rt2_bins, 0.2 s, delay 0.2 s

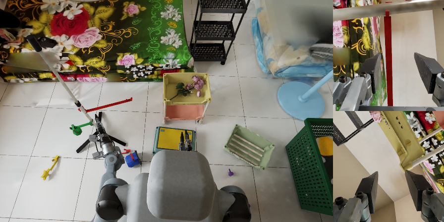R 406 -65 376, 99 11 3, -3 50 -87, 37. L 453 456 414, 88 48 1, 2 -6 100, 45. Camera -48 40 1535, 45 1 -89, 6 -100 2

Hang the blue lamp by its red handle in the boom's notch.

0 128 128 128 128 128 128 162 128 128 128 131 129 128 141
